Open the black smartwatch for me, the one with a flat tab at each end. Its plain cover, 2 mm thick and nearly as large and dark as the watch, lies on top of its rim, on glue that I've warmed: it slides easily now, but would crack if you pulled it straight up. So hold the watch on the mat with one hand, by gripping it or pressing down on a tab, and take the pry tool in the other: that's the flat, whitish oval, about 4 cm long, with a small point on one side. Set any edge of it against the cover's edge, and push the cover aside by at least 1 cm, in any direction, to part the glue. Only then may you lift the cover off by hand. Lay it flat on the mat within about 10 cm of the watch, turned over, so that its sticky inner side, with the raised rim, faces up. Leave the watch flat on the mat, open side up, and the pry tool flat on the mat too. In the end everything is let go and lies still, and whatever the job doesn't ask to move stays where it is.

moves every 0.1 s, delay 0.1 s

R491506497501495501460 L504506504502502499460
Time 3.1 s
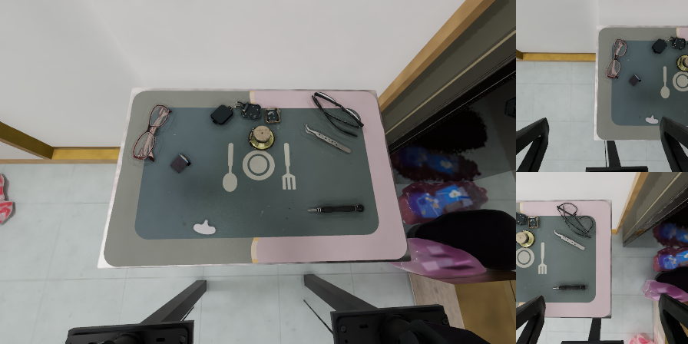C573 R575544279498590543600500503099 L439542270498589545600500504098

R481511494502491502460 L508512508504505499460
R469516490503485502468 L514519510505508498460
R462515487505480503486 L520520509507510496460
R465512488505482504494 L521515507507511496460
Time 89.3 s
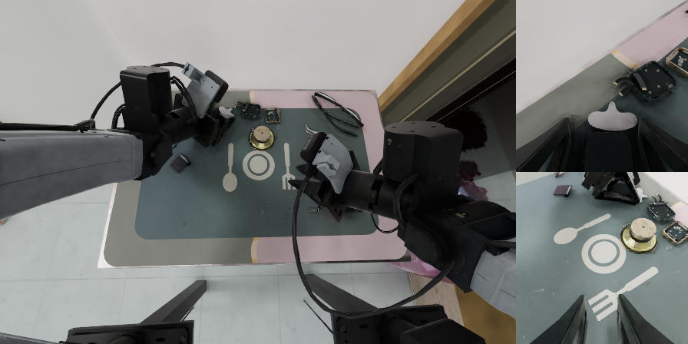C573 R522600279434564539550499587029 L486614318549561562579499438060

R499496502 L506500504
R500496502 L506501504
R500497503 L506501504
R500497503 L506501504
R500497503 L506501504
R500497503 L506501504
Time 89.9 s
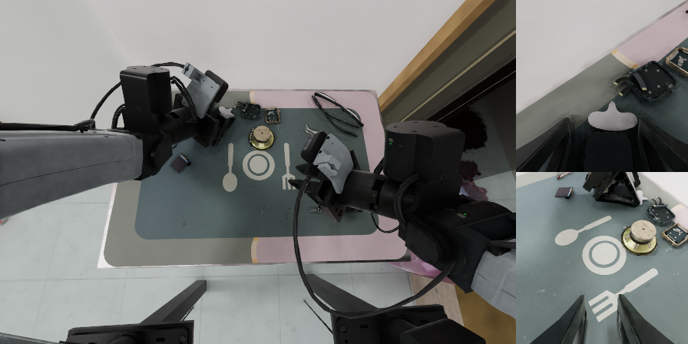C573 R522600279433563539549499587029 L486614318549561562579499438060

R500497503 L506500503
R499497502 L505500501
R499497502 L503500500
R499497502 L503500500
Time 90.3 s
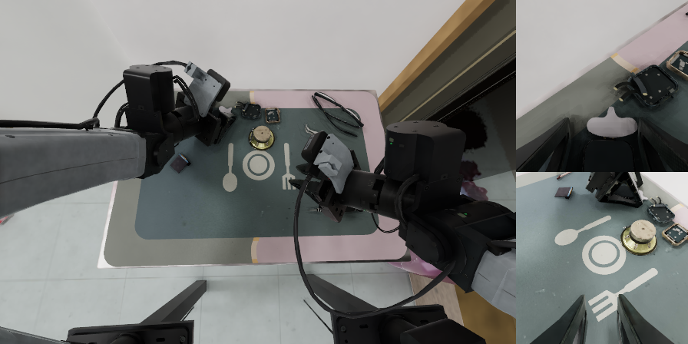C573 R523600279433563539550499587029 L487614319549560562578500438060

R499497503 L502500500
R499497502 L502500500
R499497503 L502500500
R499497503 L502500500
R499497503 L502501500
R499497502 L502501500
R499497502 L502501499
R499497502 L502500499
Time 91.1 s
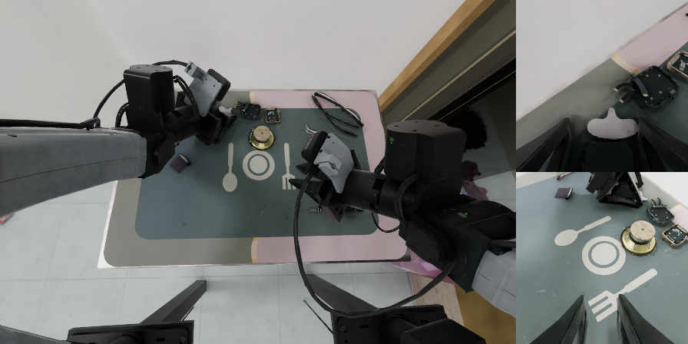C573 R522600279433563539550499587029 L487614319550560563578500438060

R499497502 L502500499
R499498502 L502500499
R499498502 L502500499
R499498501 L502501499
R499498501 L503500498
R499498501 L504501498
R499498501 L505501499
R499498502 L504501499
R500498501 L502501499
R500499501 L501501500
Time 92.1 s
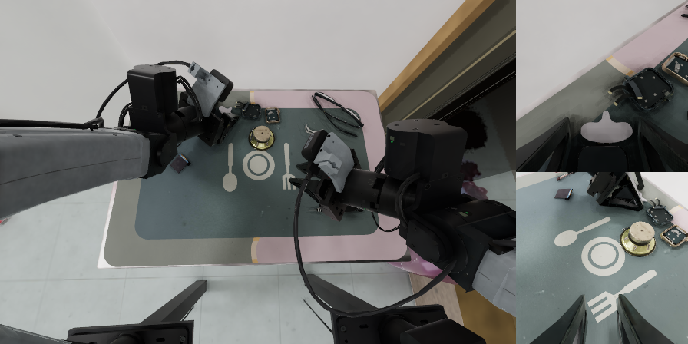C573 R522600279433563539550499587029 L488614319551560562578500437060

L500501500499499500495
L499501500499499500495
L499501500499499500494
L498501500499499500494
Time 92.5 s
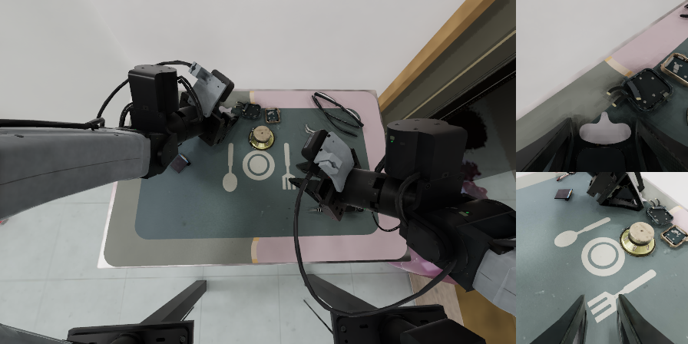C573 R522600279433563539550499587029 L489614319551560562577500437055

L498500500499499500494
L499501500499499500494
L498500500499499500494
L498501500499499500494
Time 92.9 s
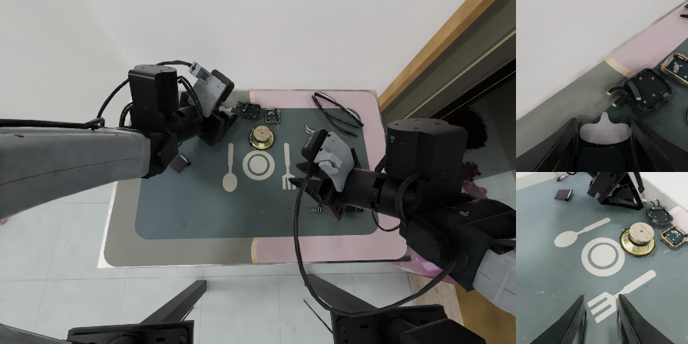C573 R522599279433563539549499587029 L489614319551560562577500437047

L498500500499499500494
L498501500499499500494
L499501500499499500494
L499501500499499500495
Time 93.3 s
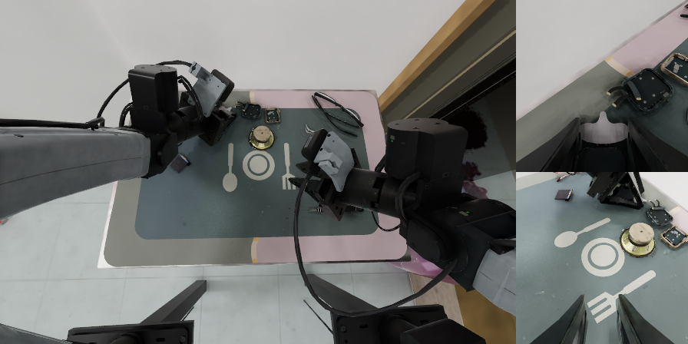C573 R522599279433563539549499587029 L489614319551560562577500437042

L498501500499499500495
L498501500499499500507
hold
hold
hold
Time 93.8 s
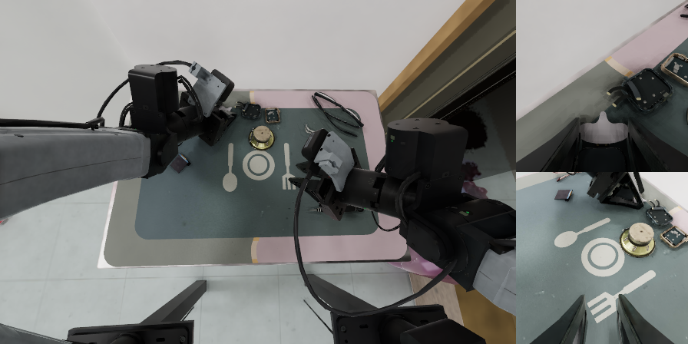C573 R522599279433563539549499587029 L489614319551560562577500437042

hold
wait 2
L499498501
L499495501
L499491501
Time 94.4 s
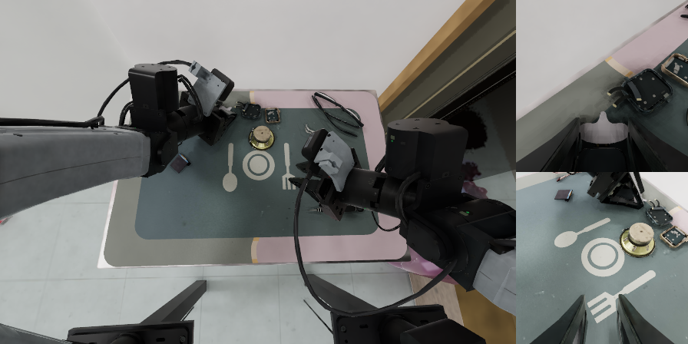C573 R522599279433563539549499587029 L489614319551561561578499437042

L499486502
L499480497
L498474493
L499473481504498500500
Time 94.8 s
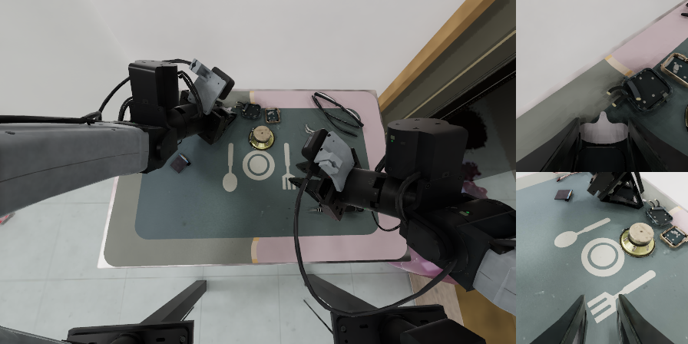C573 R522599279433563539549499587029 L489613319550563559578497437042

L499475469505497500500
L500483458503497500500
L500488456502497500500
L502490457503495500500
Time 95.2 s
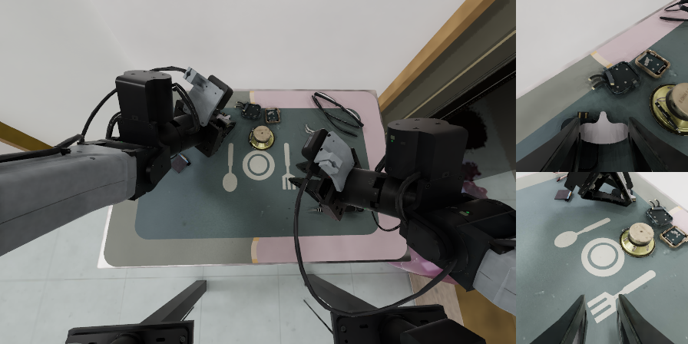C573 R522599279433563539549499587029 L489609309549562561579498438042

L505492459503494500500
L511496462503493500500
L512499468503492500500
L509500476502492500500
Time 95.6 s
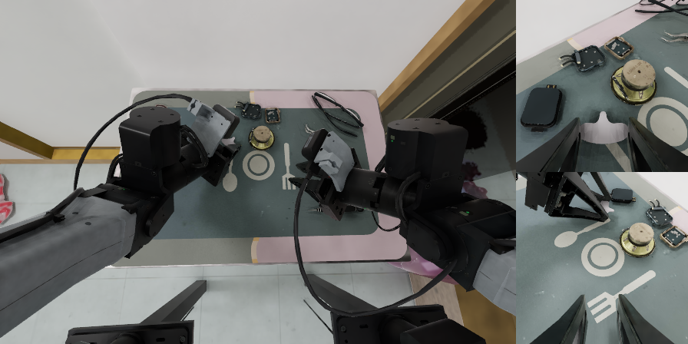C573 R522599279433563539549499587029 L493608295548561563580499440042

L505501482502491500500
L502500486503492500500
L502500487503493500500
L499501490502494500500
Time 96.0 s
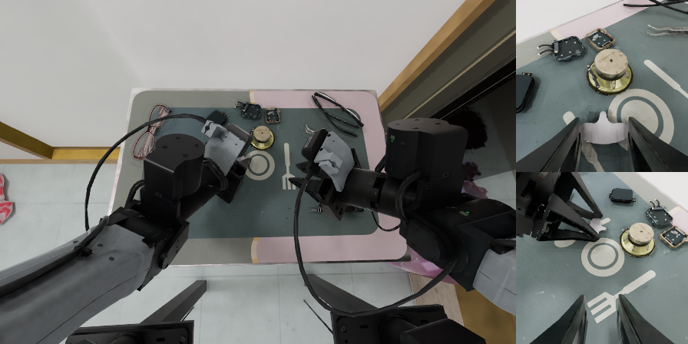C573 R522599279433563539549499587029 L497610289545560565583499444042

L497502494502495500500
L496504495502496500500
L496508495501497501500
L496513493
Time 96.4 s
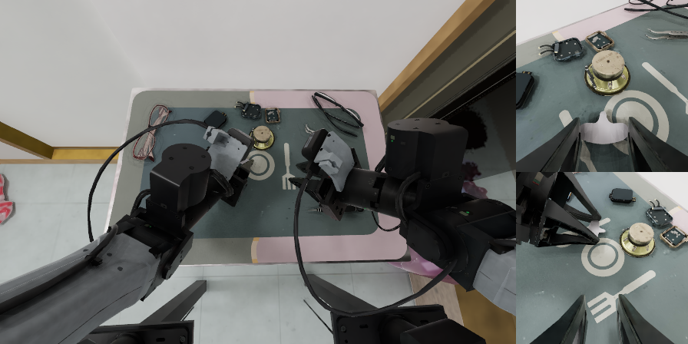C573 R522599279433563539549499587029 L498610289544558569585499447042

L495513493
L495510494
L496507494
L496505494
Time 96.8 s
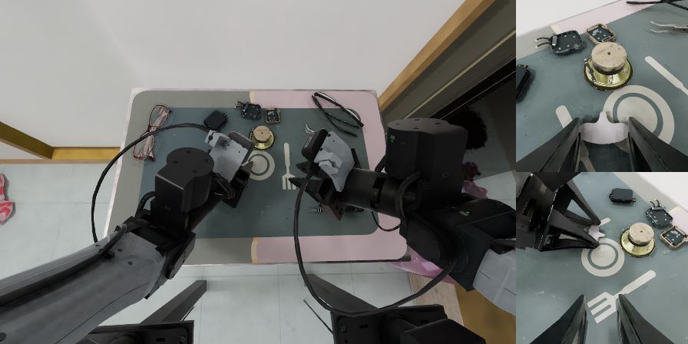C573 R522599279433563539549499587029 L498612289543559569585499447042

L496504494
L496504494
L496504494
L496504494
L497503495
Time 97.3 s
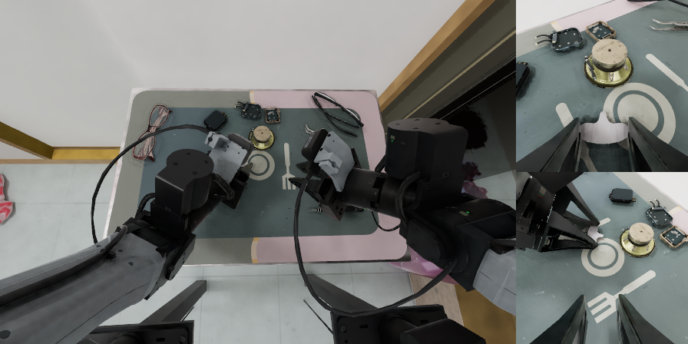C573 R522599279433563539549499587029 L498613288543559569585499448042

L499501498
hold
hold
hold
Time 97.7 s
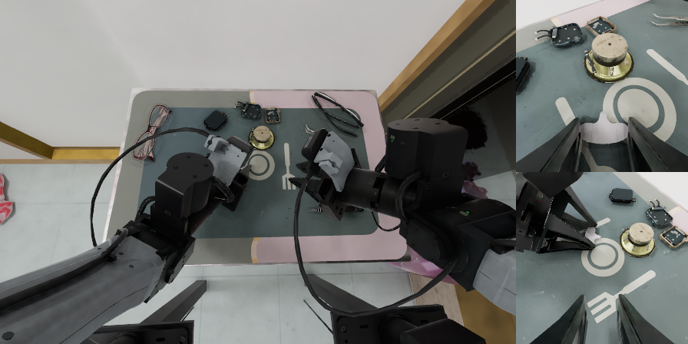C573 R522599279433563539549499587029 L497614287542559569585500448042

L499499499500500500519
L499500499500500500519
L500499500500500500511
hold
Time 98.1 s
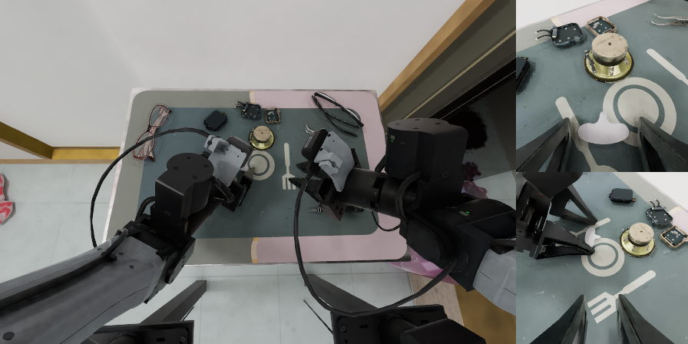C573 R522599279433563539549499587029 L497614287542559569586500448060

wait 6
L499490500
L499480500
L490474510502502499500
L483469524506504497500
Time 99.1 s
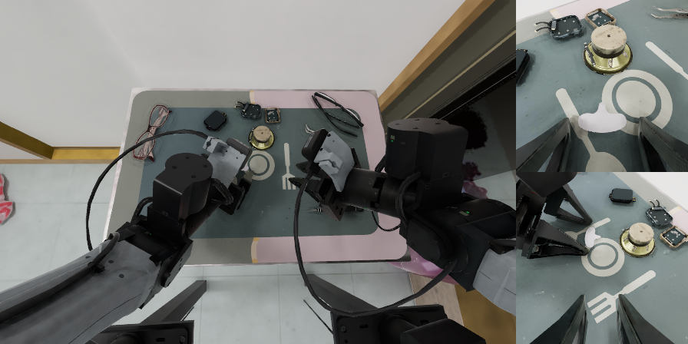C573 R522599279433563539549499587029 L496613285540563566586499448061

L477472534508506496495
L476478535508510496495
L487485524507511497494
R490503502 L488492522506512498500
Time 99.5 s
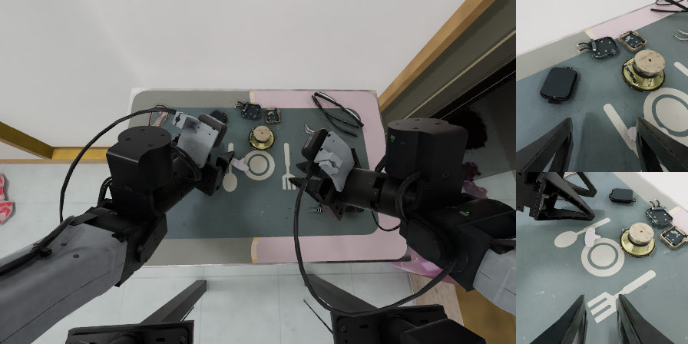C573 R522599279433563539549499587029 L486607294541559569586499450056

R481506504500499500500 L485496524505512498500
R483506504 L486494523505510498500
R478510505498500499500 L491495521506510498500
R471511509499500499500 L495497520506511497500
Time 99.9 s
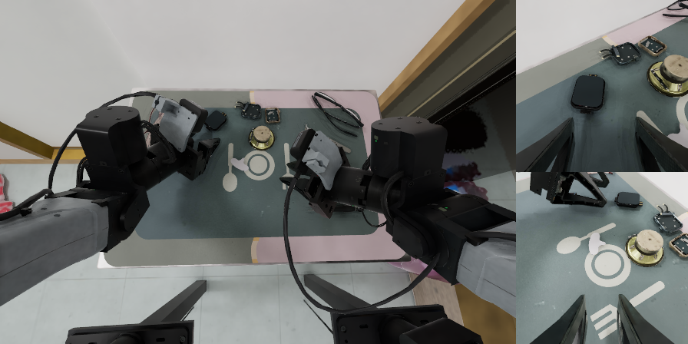C573 R518601280431562537547499588029 L480608301546557568583498445053

R472511508498500498500 L494499519505509498500
R476512507497501498500 L500499518506508498500
R479510508 L507499516506507498500
R480509508 L508501514505505498500
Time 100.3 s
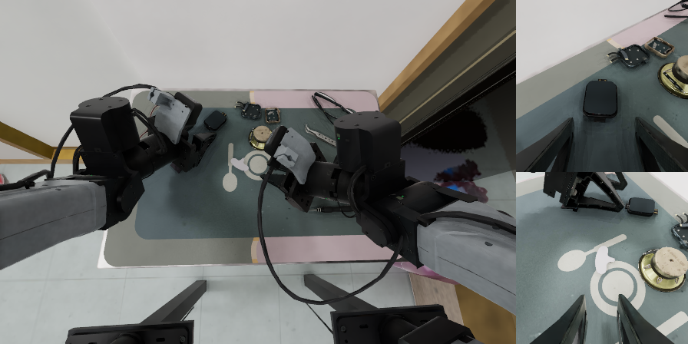C573 R508604283430563534544500590029 L478609305551554567580498441053

R484510506 L507501512504504498500
R488509506499502498500 L506500511504504498500
R490509505 L507499510503504498500
R492507505 L507498508503504498500
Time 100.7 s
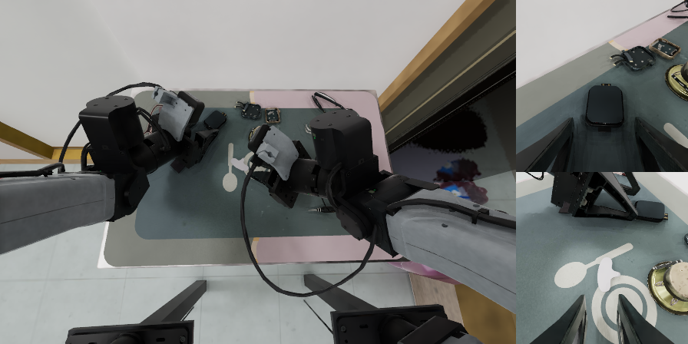C573 R503607284430564533544501590029 L478611308552553567580498440053

R493506504 L506496507503503498500
R493506504 L506496506503503499500
R493507504 L505496506502503499500
R494507503 L504496506502503499500
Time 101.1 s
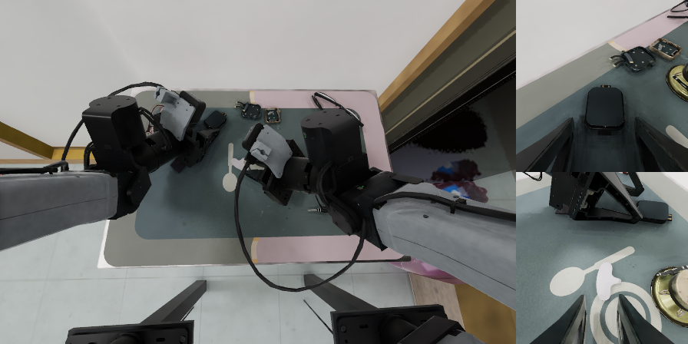C573 R501608285431564533544501590029 L479612308552552567579499439053

R494506503 L504496506502503499500
R496504502 L504497505502503499500
R497503502 L504497504502503499500
R498502501 L504497504502503499500
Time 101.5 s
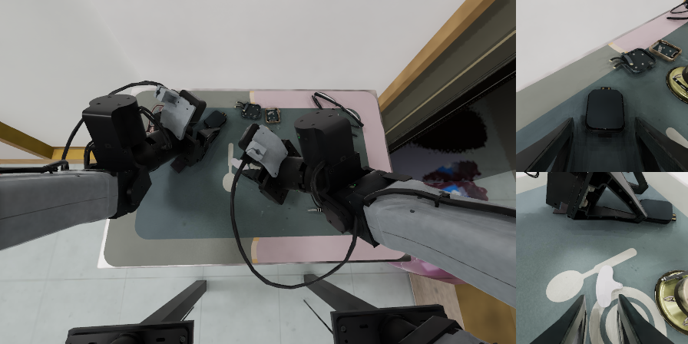C573 R500610286431564533544502590029 L479611309552552567579499439053

R498502501 L504498504502503499500
R498502501 L504498504502503499500
R498502501 L504498504502503499500
R498502501 L504498504502503499500
R498501501 L504498504502503499500
R498501501 L503497504502502499500
R499501501 L502496503
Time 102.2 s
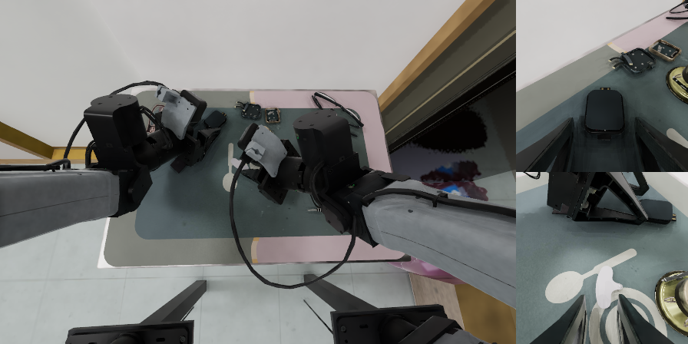C573 R499610286431564534545501589029 L479611309553551567579499438053

L501498502
L501498501
L501499501
L501499501
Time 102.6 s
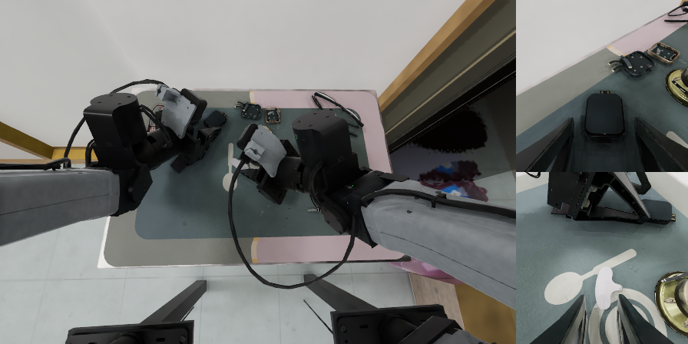C573 R499610286431564534545501589029 L480611309554551567578499438053

L501499501
hold
hold
R500502499 L501501501
R500503499500499500500 L501502501
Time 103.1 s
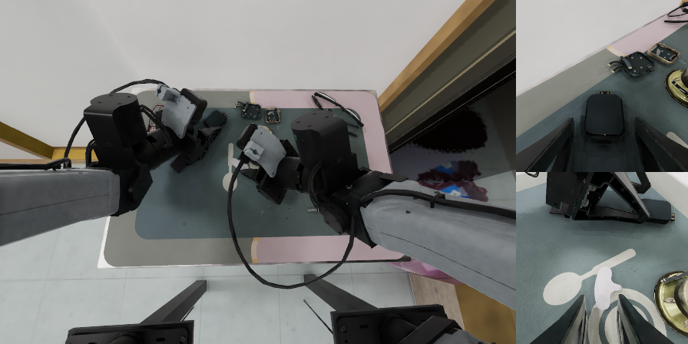C573 R499610287432564535546500589029 L480611309554550567578499438053

R500506499 L501503501
R500507499 L501504501
R500507498 L501505501
R500506498 L502505501
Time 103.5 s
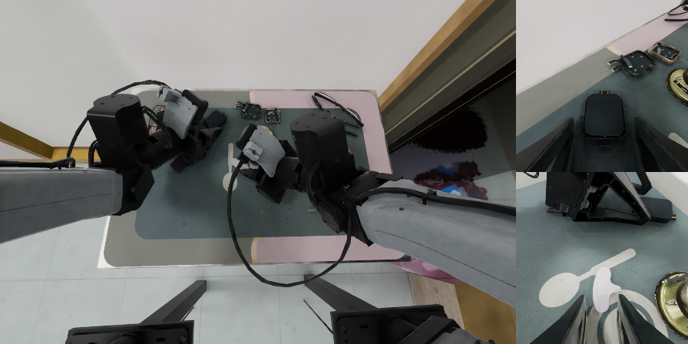C573 R499611287432564535546500589029 L480612310554550567578499438053

R500506498 L501505501
R501507497 L501504501
R501506497 L500503502
R501505496 L500502502
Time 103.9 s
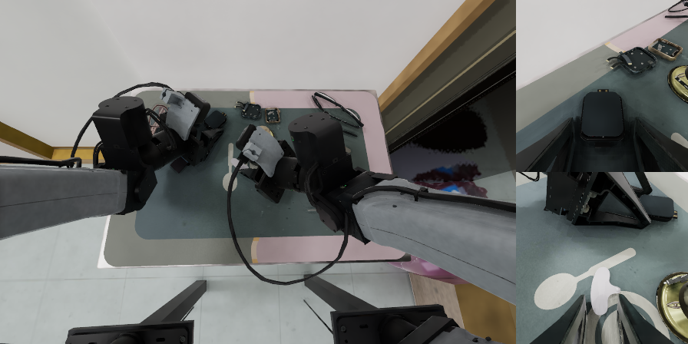C573 R498613287432564535546500589029 L481614310555550567578499437053

R501505496 L499502501
R501505496 L499502501
R501505495
R501504495
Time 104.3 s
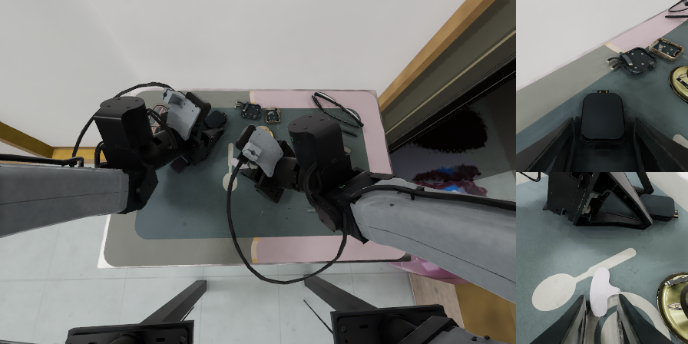C573 R498613288432564535546500589029 L481614310555550567578499437053

R502503495
R502503496
R502504496
R502504496
R502503496
R502503496
R502503496
R502503496
R502503496
R502503496
R502503496
R502503496
R502503496
R502503496
R502503496
R502503496
R502503496
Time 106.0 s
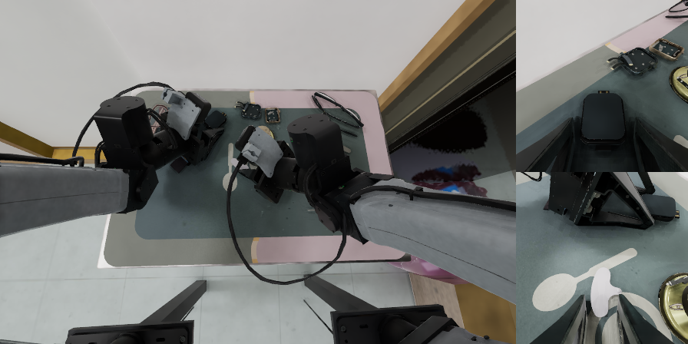C573 R498613288431564535545500589029 L481614310555550567578499437053

R502503497
R502503497
R502503497
R500502498500500500495 L500501499499500500495
R499502499500500500495 L500501500499500500495
R499502499500500500490 L500501499499500500490
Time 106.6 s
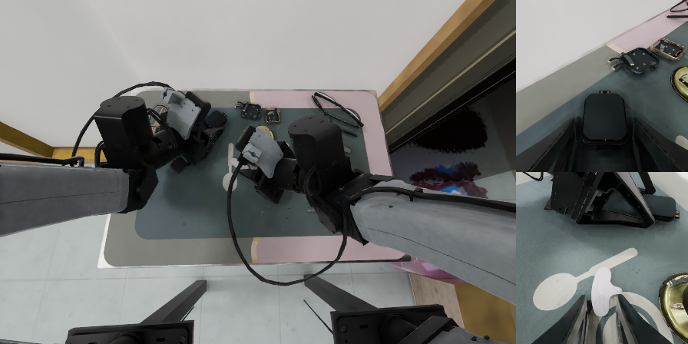C573 R498613287431563535545499589025 L481614311554550568578500438049

R499502499499500500490 L501500499499501500490
R499502499499500500490 L501500498499501499490
R499502499499500500492 L502500497499501499490
R499502500499500499493 L502501497499501499490
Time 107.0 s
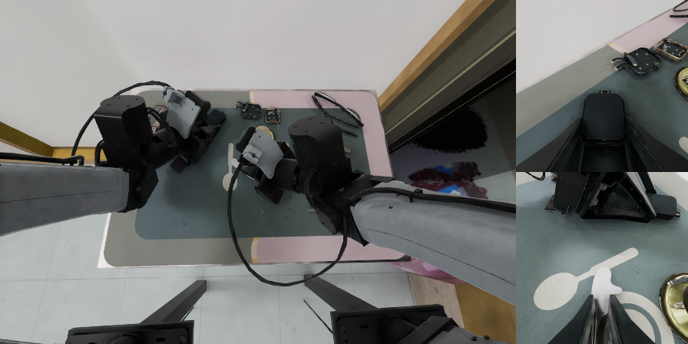C573 R498613287431563535545499589014 L480614311554550568578500438038

R499502500499500499494 L502501497499501499495
R499501500499500499495 L501501497499501499495
R499501500499500499505 L502501497499501499495
L502501497499501499505
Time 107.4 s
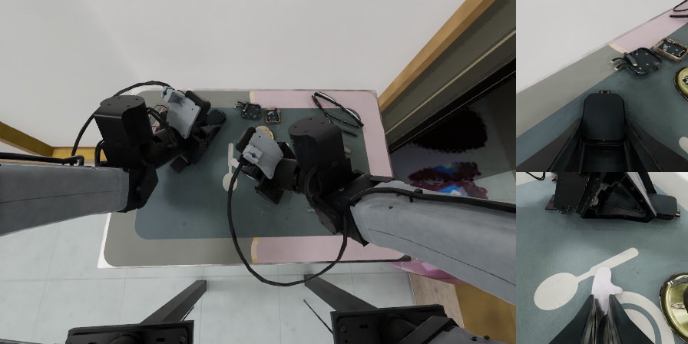C573 R498613287431563535545499589013 L480614311554550568578500438037

L501501497
L502501497
L502501497
L501501497
L502501497
L502501497
L502501497
L502501497
L502501497
L502501497
L501501497
L501500497
L501501497
L501501497
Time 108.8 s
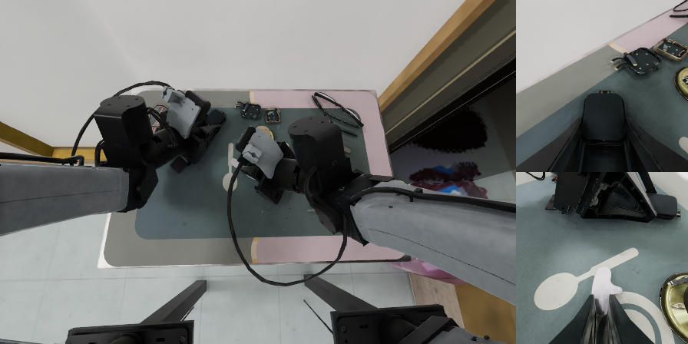C573 R498613287431563535545500589013 L480614311554550568578500438037

L501500497
L501501497
L501501497
L501501497
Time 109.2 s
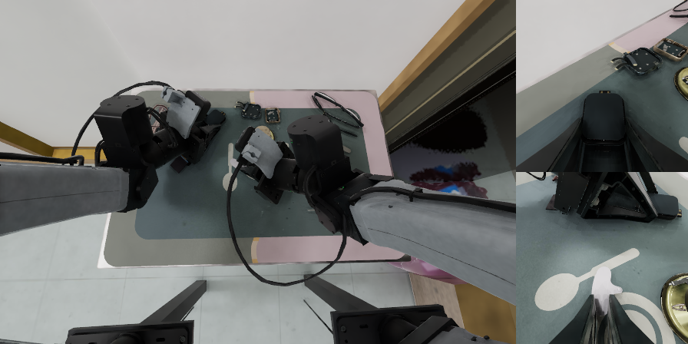C573 R498613287431563535545500589013 L481614311554550568578500438037

L501501497
L501501497
R500492501 L501501499
R500484500 L501501501
R499474507501499499500
R498465516504498499500
R495465533507496499500
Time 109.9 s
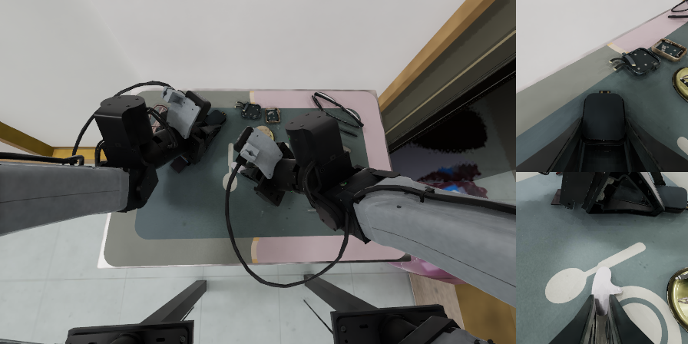C573 R498613285434569530544504590013 L481614311554550568578500437037

R493464546511494500500
R493469553512493500500
R495481549509492498500
R495488546507492499500
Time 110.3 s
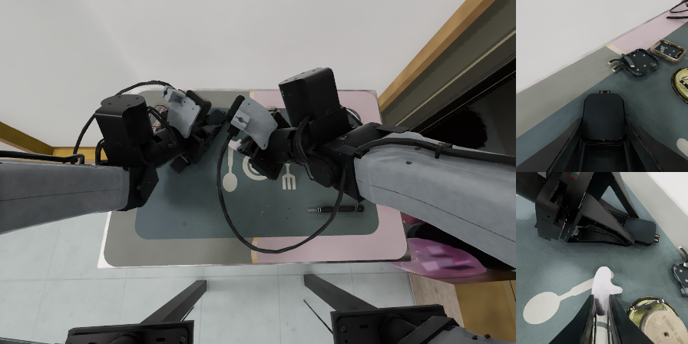C573 R497606297436571529541499591013 L481614311555550567578499437037

R494487547508493501500
R495489548507495502500
R496491544506496503500
R497491533505496504500
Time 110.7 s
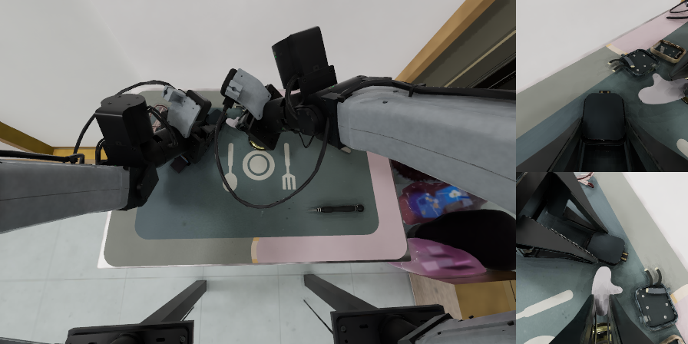C573 R495606310438573528537495593013 L481614311555550567577499437037

R497492528505497504500
R497492526504497504500
R497492522504498504500
R498496515504498504500
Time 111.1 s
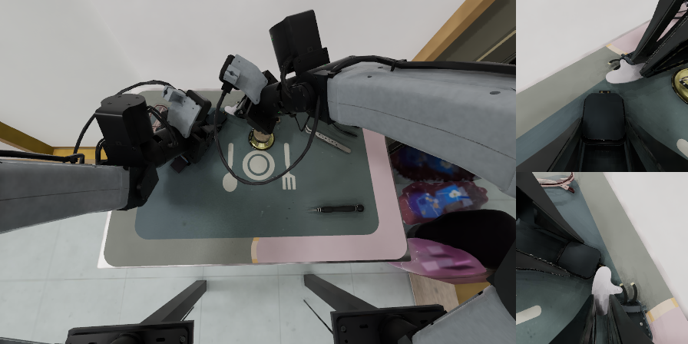C573 R494607317438573528535494593013 L481614311555550567577499437037

R498499510503498504500
R497498509504498504500
R495496507504498505500
R494495505504497506500
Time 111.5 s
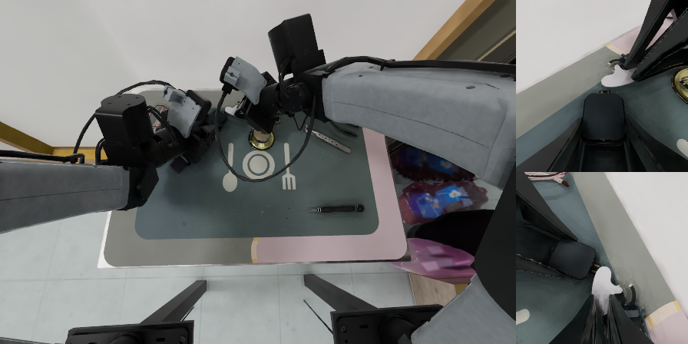C573 R494610319438573528535494593013 L481614311555550567577499437037

R495496503502497505500
R496499500501497505500
R496501500501497505500
R496500500501497505500
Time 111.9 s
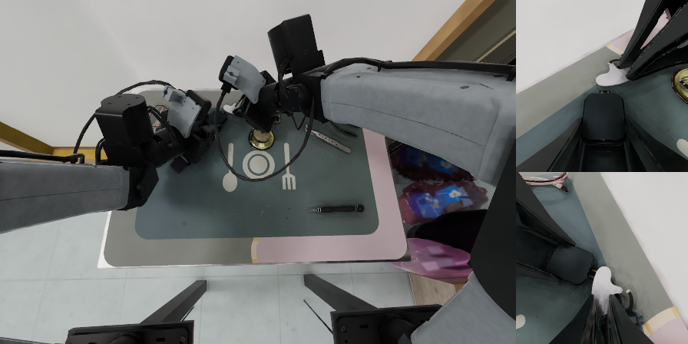C573 R493610319436571529535493594013 L481614311555550567577499437037

R496501498500497504500
R496501498500497504500
R496500498501497504500
R496499498501497504500
